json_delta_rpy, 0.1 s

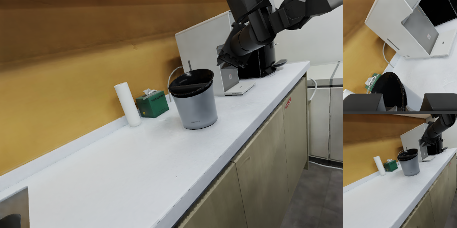R 513 -26 207, 78 -60 -18, -54 -49 -68, 15. Camera 204 451 279, 76 -57 -32, -65 -71 -28

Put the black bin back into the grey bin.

{"arm": {"grip": 0.19}}
